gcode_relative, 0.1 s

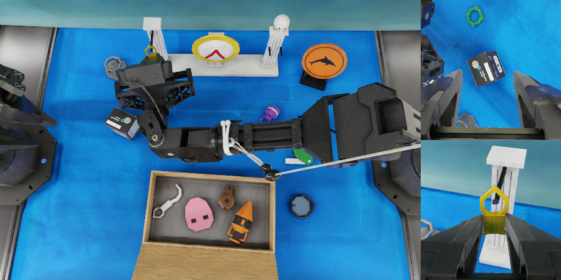R 197 130 135, 95 21 -24, 21 -98 1, 17. L 2 278 237, -8 -57 -82, -59 69 -43, 44. Camera -137 -2 687, 28 1 -96, 2 -100 -1

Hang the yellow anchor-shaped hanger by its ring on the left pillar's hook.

T1 G91 G1 X1.6 Y-0.6 Z-3.0 A0.0 B0.0 C0.0 S0.0
T2 G91 G1 X0.0 Y0.0 Z0.0 A0.0 B0.0 C0.0 S43.5
